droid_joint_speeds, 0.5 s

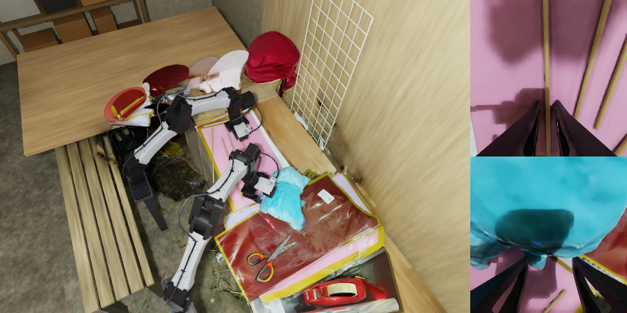R joints 37 140 127 -73 30 92, 443 -55 88, 36 -37 -86, -82 -57 -9, 65. L joints 5 147 133 -73 13 94, 508 286 36, 7 -22 -97, -100 -2 -7, 25. Camera 107 -501 1195, 24 50 -83, 90 -43 0

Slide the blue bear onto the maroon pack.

[-0.29, 0.06, 0.11, 0.14, -0.08, -0.37, 0.34, 0.00, 0.00, 0.00, 0.00, 0.00, 0.00, 0.75]
